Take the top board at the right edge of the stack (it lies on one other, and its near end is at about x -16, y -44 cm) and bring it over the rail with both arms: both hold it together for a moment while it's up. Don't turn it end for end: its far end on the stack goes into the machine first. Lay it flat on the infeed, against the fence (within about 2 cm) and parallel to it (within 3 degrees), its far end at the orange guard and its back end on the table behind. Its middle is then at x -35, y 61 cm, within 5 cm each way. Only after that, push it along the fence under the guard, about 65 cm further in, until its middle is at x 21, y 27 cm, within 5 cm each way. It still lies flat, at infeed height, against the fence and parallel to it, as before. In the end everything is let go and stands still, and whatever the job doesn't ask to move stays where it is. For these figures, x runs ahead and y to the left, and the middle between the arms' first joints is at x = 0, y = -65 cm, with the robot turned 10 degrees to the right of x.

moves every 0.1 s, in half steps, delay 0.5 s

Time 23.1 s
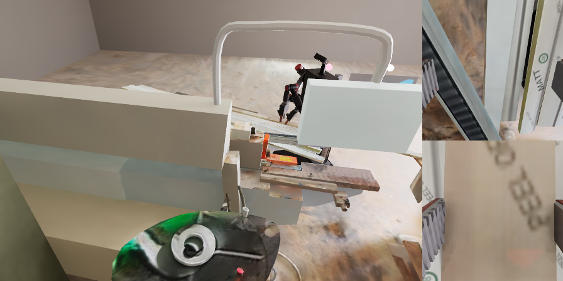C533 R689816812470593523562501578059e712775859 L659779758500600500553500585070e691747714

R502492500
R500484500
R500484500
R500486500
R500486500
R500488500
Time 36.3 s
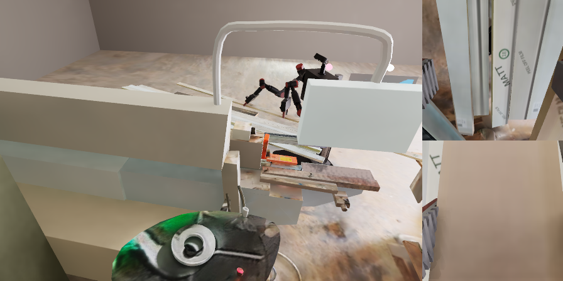C533 R591797877454581536561500579058e684768875 L673782782507600495556500583070e692750737

R507494483 L505502509
R508494477 L506502511498500498500
R509494473 L506502511e507504521
R510492475500498500490 L506500511e507506519
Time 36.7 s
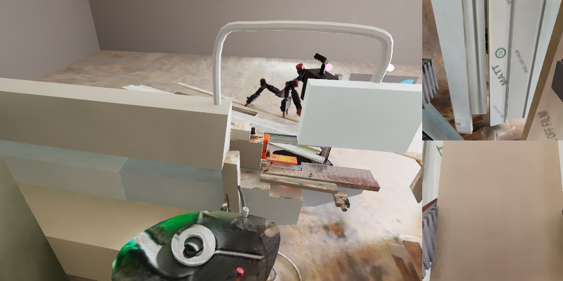C533 R594796871455582535561500580058e685767872 L674782785508600495556500583070e692750739

R510492475 L506502511
R510494475 L506502511498502498500
R510494477498500500490 L506502511
R507494483 L505500509
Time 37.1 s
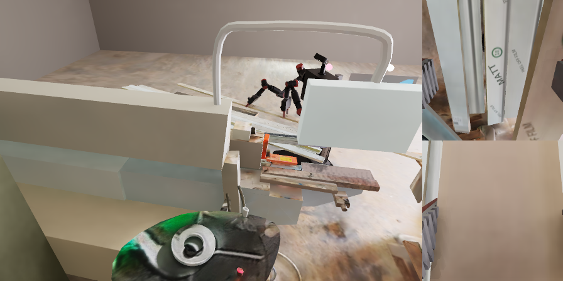C533 R596796867455582535560500580058e686766869 L675783787509599494556500583070e692750741

R505496485 L505500507
R505496483500498500490 L505502509
R507496483 L503502509
R504496487 L503500507
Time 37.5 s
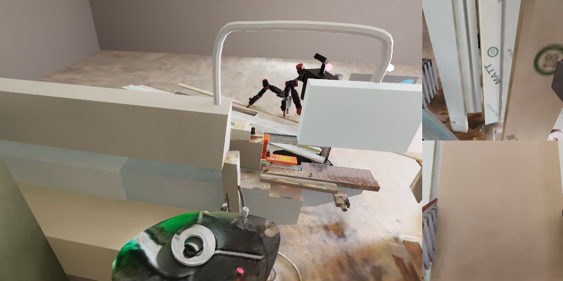C533 R599795861455582534560500580058e688765866 L676783789510599493557500582070e693751744

R504496487 L503500505
R504496488 L503502505
R504496490 L503502505
R502496490 L503500505498500498500
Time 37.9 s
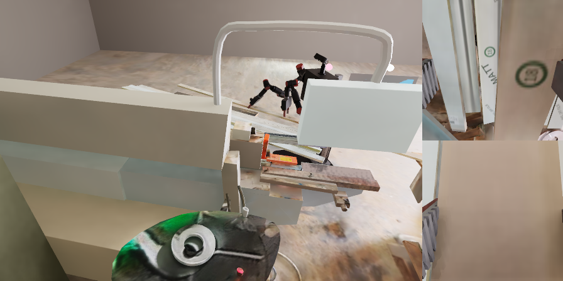C533 R600795858455583533559500580058e688764865 L677783791510599493557500582070e693751746

R502496490 L501500504
R501496492 L501500504
R501496494 L501500504
R501496494500500500490
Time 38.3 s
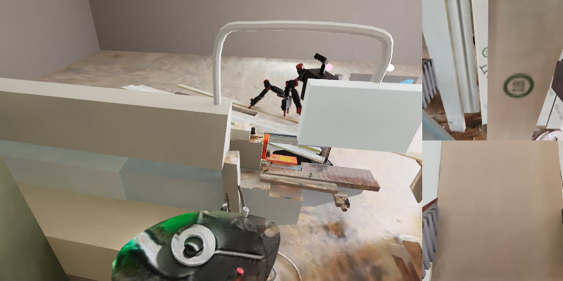C533 R602795855455583533559500581058e689763863 L678784792510599493557500582070e694751747

R501496496 L502500502
R501496496
R501496496 L502500502
R501496496
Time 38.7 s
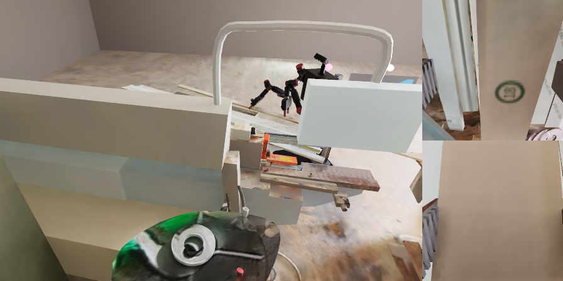C533 R603795853455583533559500581058e689762863 L679784793511599492557500582070e694751748

R501496496 L502502502
R501496496
R501496496 L502500502
R499496496
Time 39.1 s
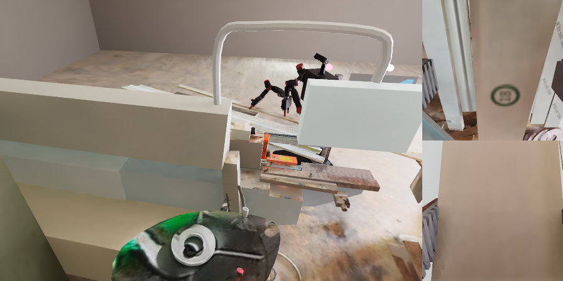C533 R603795852455583533559500581058e690762862 L679784793511599492557500582070e694750748

R499498496 L502500502
R501496496
R501496496500500500490 L500500502
R500496498 L500500502
